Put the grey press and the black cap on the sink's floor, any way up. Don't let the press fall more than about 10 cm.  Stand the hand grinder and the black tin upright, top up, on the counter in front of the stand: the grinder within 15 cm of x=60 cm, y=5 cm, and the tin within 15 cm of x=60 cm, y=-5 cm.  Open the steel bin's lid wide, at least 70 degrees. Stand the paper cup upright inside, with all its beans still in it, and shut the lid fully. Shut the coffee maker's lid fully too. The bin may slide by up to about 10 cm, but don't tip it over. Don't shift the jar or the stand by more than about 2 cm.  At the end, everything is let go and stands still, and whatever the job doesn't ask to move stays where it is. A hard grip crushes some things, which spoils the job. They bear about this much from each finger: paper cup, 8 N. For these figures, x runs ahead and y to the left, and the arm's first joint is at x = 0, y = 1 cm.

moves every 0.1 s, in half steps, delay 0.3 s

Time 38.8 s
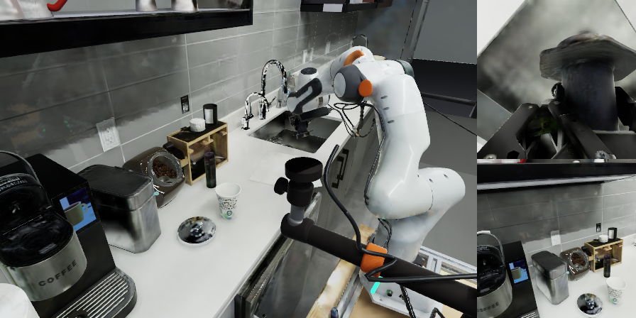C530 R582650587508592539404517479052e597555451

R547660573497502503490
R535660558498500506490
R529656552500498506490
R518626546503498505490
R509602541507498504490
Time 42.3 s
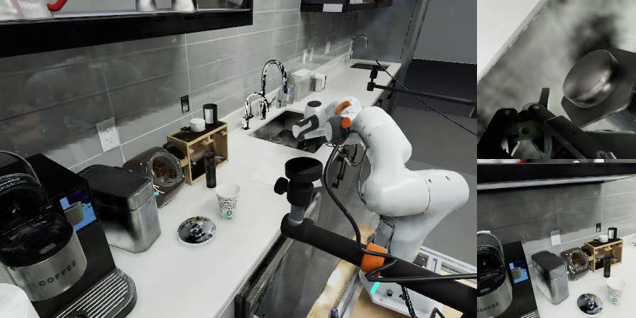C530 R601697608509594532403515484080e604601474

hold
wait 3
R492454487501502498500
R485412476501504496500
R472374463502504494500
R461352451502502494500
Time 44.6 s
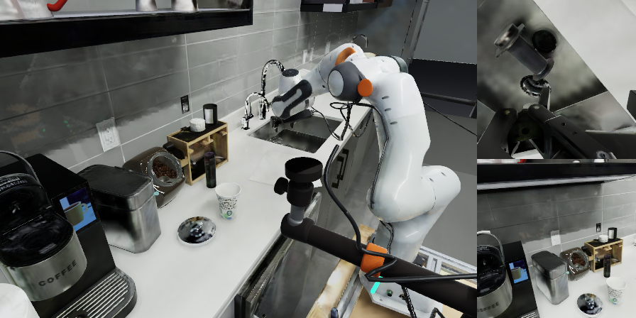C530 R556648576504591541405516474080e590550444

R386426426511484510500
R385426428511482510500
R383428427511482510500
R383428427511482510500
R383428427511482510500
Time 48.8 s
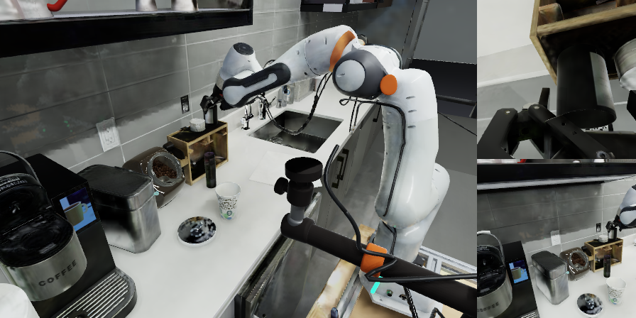C530 R472608536463580547421499439080e581542426

R483506520
R487506515
R488508511
R491508509
R489506509
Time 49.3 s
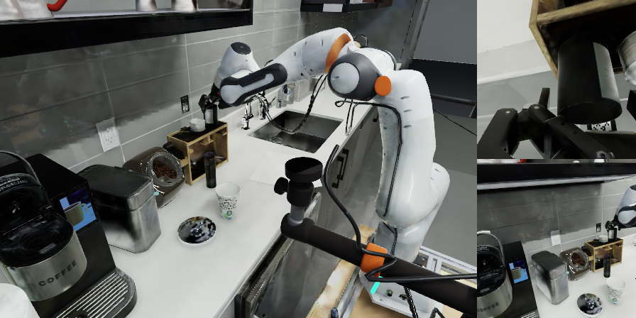C530 R470608539463580548421499439080e579544428

R490502505
R493500502500500500460
R496500499500500500460
R501498498500500500460
R503498499500500500460
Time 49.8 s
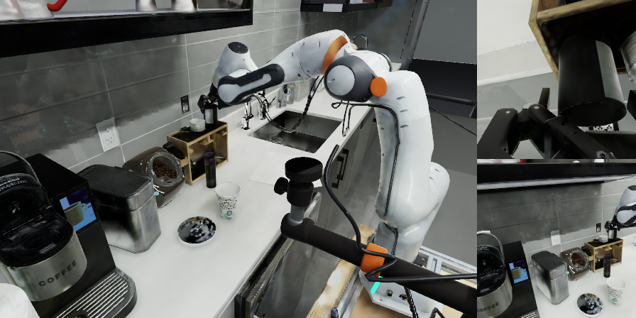C530 R469609540464581547420500440079e578545430

R504500499500500500460
R504500499500500500460
R504500499500500500460
hold
hold
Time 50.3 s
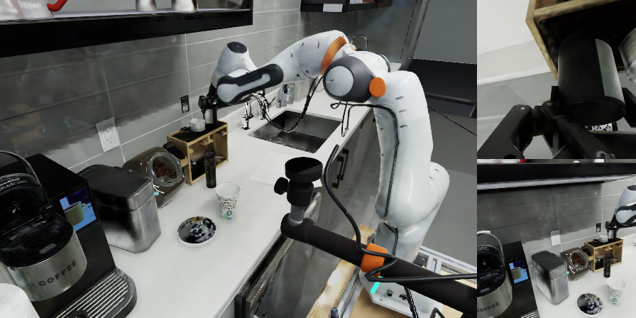C530 R468609540464581546420500439062e578546430

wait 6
R501500496
R499500496
R499500496
R499500496
R499500496
R501500496
hold
hold
hold
R504478495
R507456492
R534458467502496501490
R561470442502492501490
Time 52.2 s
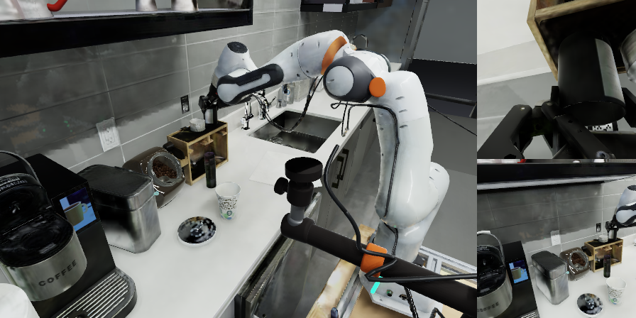C530 R469609540464581546420500439062e578545429

R589496418502490501490
R608514403503488503490
R617528396505486504490
R621532389505486504490
R612544392506486502490
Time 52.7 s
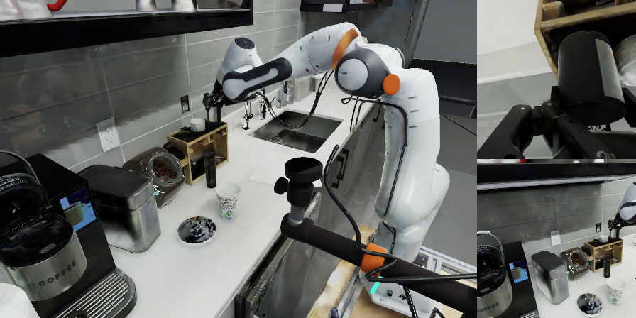C530 R475606533463581546423500437062e584540423

R601554394506486502490
R555580423504488501490
R514602452502490501490
R475616479503492499490
R450624498500494500490
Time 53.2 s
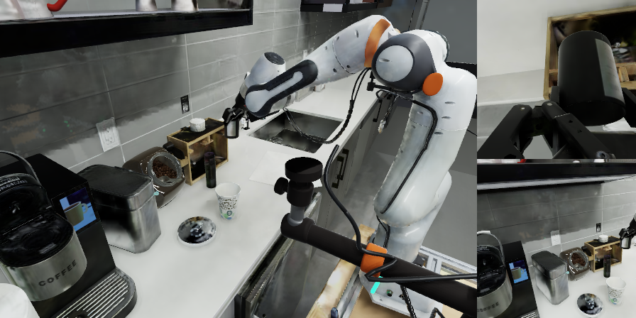C530 R494615515458580542428499431062e596531410

R444626511
R445626520
R453616522
R463604523
R467576523
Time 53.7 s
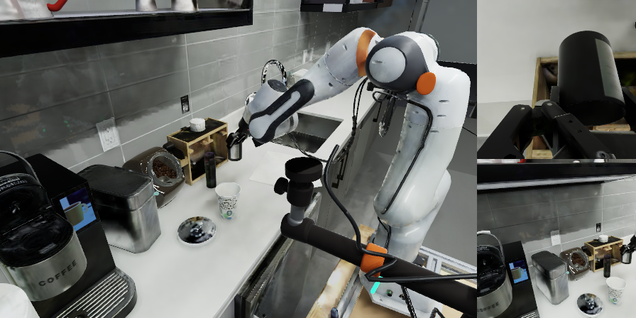C530 R495638508458582539431500427062e593533413

R468552521
R468536521
R468528521
R468516521
R468508521
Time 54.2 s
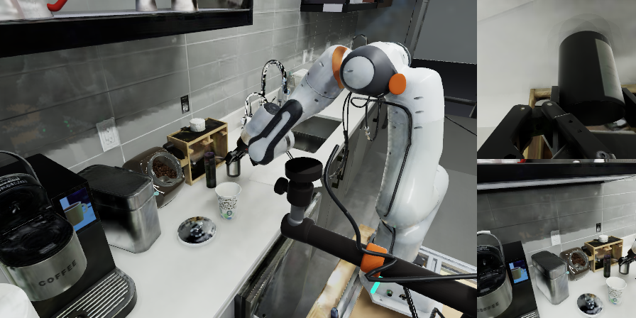C530 R494655509459582539431500427062e584539422

R468502519
R469502517
R473502516
R481502513
R489502509500500500520
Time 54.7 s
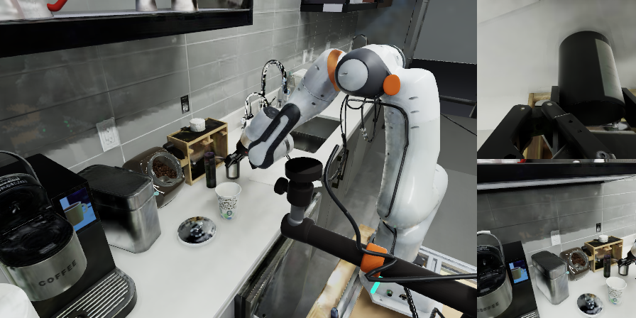C530 R493658509458582540431500427062e582540424

R497502503500500500520
R503502499499500497520
R506500496499500497514
R504496495500500500505
R504496495
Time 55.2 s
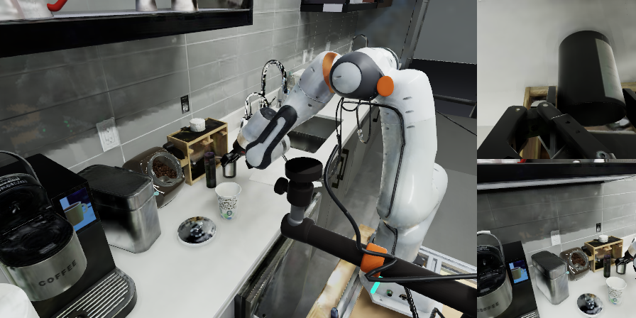C530 R489659511457581540431500427073e580542426

R505496497
R505496497
R505496497
R505496497
R505496497
R505496497
R505496497
R504496495
R504498495
R502498494
R501500496
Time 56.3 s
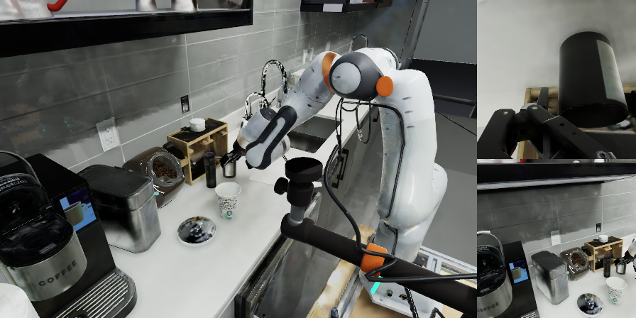C530 R489659512457581541431500428082e580542426

hold
hold
hold
R512460489499500491500
R523420476499502483500
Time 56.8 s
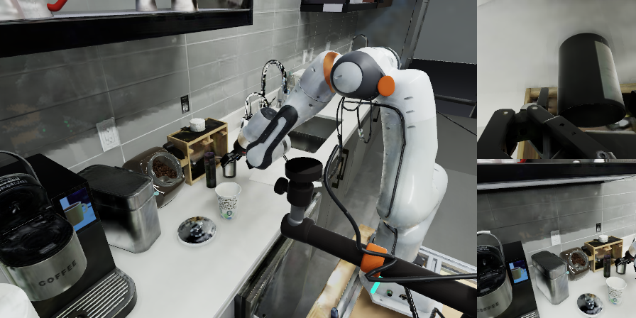C530 R490659511457581540431499428082e581541425

R525386451501494477500
R518364426503488478500
R506372401504476482500
R497388387506468483500
R481414380505462485500
R467432377506456483500
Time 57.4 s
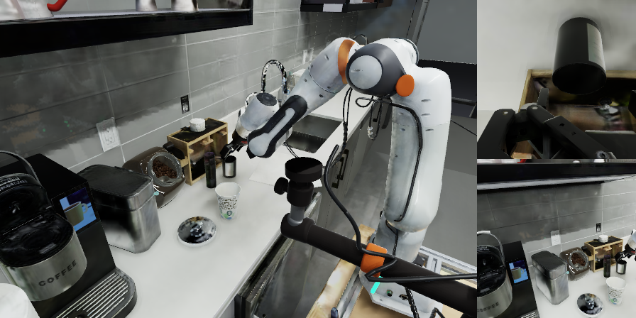C530 R490644506462583541435507424082e587535415

R451450374503456484486
R441458375501456484486
R430468375499458485488
R423472377499460485500
R415472381496462486500
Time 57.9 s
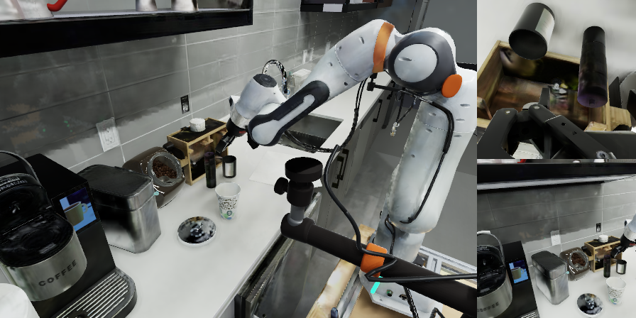C530 R485628486460584536452515413080e599530404

R410472384496462486500
R405474386496462486500
R403476387496462486500
R397480386494462485500
R393484386494462485500
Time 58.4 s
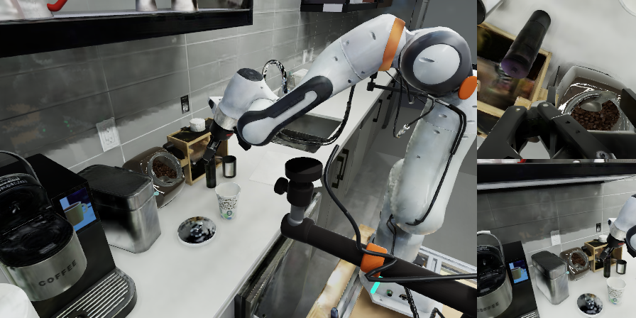C530 R472623460459588526478518404068e600529400

R389486385494462485500
R387488384494462485500
R386488382494462485500
R386488382492462485500
R384488379492462485500
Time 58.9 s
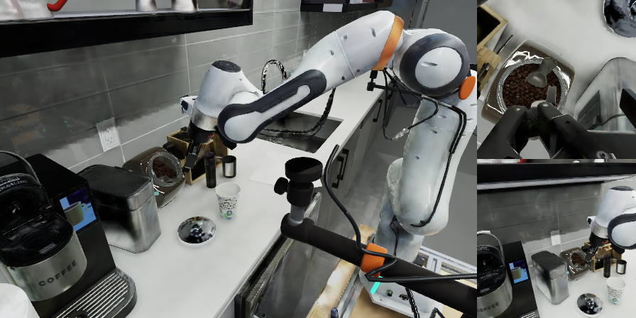C530 R460618440461590518499519402068e596530399

R384488379492462485500
R408494415494472487500
R431502447494482492500
R454508478494490494500
R469510492495492496500
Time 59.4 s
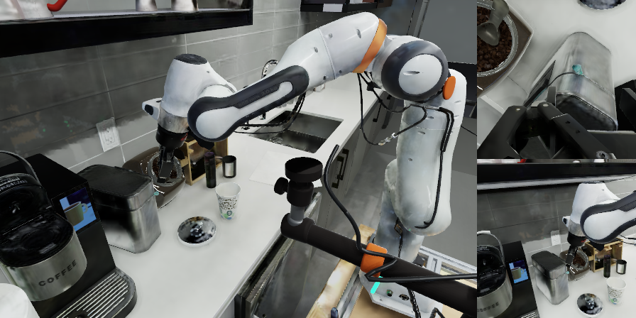C530 R443613417465593509523518404068e584533399

R477508492495494496500
R480508491495494496500
R482504492495496496500
R484502492
R489500494
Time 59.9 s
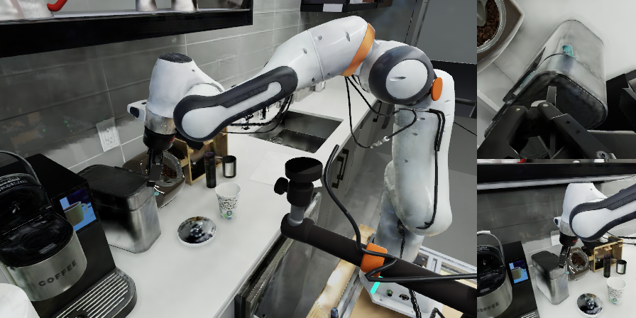C530 R438613413467594507528517406068e578535399

R495500496
hold
R504498499
R506498502
R506498502
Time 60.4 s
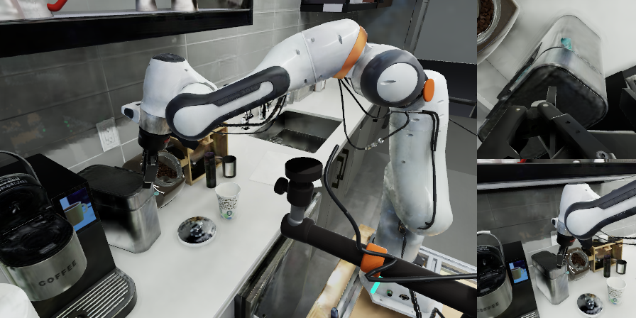C530 R435614412468595504530515406068e575537400

R506498502
R504498499
R504498499
R504498499
R504498499
R492516506
R480534510
R477542511
R473548512
R472542509
R470534509
R465524509502498507500
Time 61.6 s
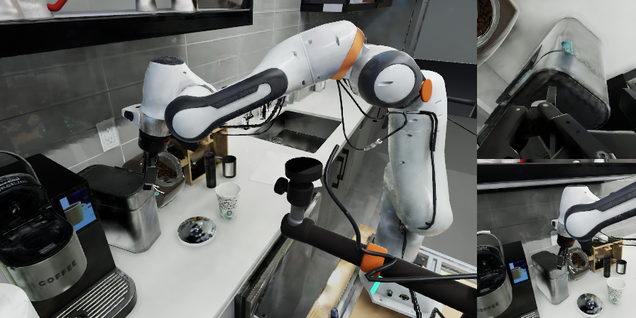C530 R435616413469595504530514406068e574537400

R460518512502498507500
R453514516502498507500
R445514520503500505500
R437514525505502504500
R432514528508504503500
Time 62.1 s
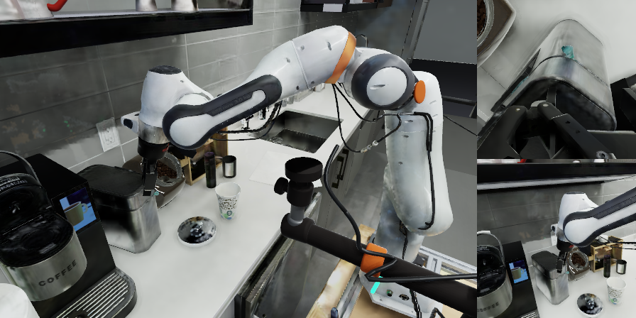C530 R434621413470595504530513406068e571539401

R443514525508504503500
R446514524508504501500
R449514525508506501500
R451514526509506499500
R453514527508506501500
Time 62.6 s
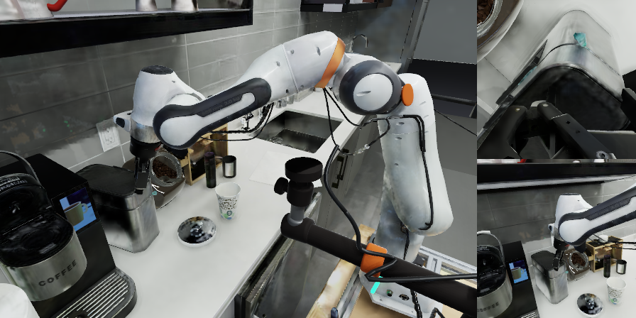C530 R427621415469595504530514406068e566543402

R456512525508506501500
R460510527508508501500
R461508527506508500500
R464506526506506500500
R466506525506506502500
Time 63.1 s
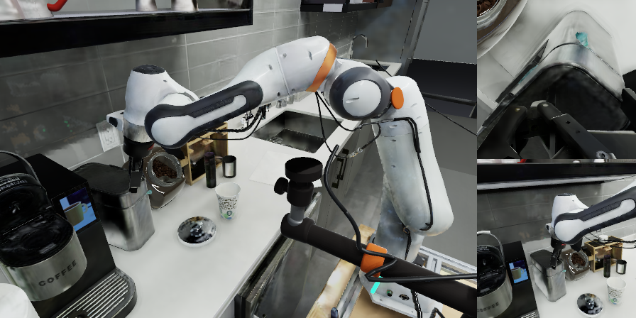C530 R423621417469595506530515406068e562546402

R472506522508506503500
R476508521508506503500
R479508518506506502500
R479508518506506502500
R479508518506506502500
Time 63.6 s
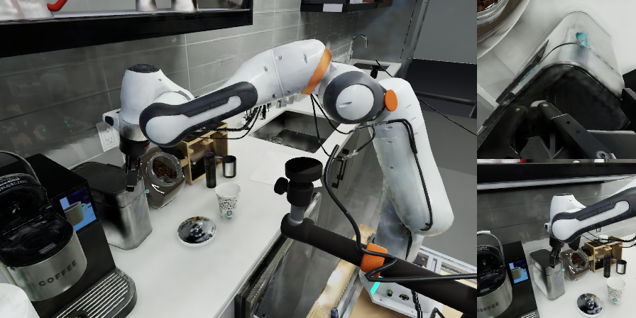C530 R421621418470595506529515406068e560548403

R482508515506504502500
R485508512
R485508512
R485508512
R487508513
